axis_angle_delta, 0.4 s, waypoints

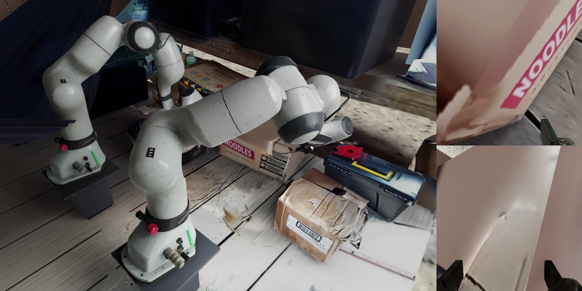R 717 -270 216, 26 70 -67, 30 -71 -63, 88. L 627 103 139, 49 -10 -87, -70 -63 -33, 88. Camera -296 -744 921, 61 56 -56, 68 -74 0

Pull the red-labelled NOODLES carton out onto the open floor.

right position: -3.8 2.7 0.3; rotation: 0.49 0.38 0.78 3.4
left position: -3.2 -3.8 1.6; rotation: -0.11 0.71 -0.70 3.8; gripper: 8.8
